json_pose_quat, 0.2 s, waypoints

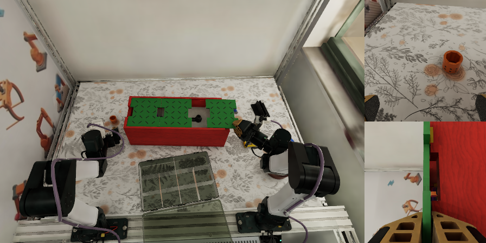R 348 -231 151, 69 73 -1, -1 0 -100, 6. L 386 339 65, 88 19 -43, 20 -98 -1, 93. Camera -102 16 879, 54 -3 -84, -5 -100 1
{"right": {"position": [0.348, -0.231, 0.151], "rotation": [0.655, -0.659, 0.266, -0.257], "gripper": 0.006}, "left": {"position": [0.386, 0.339, 0.065], "rotation": [0.061, -0.843, -0.083, -0.528], "gripper": 0.093}}

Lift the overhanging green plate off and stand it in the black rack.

{"right": {"position": [0.348, -0.232, 0.173], "rotation": [0.653, -0.661, 0.270, -0.255], "gripper": 0.000}, "left": {"rotation": [0.061, -0.842, -0.083, -0.529]}}
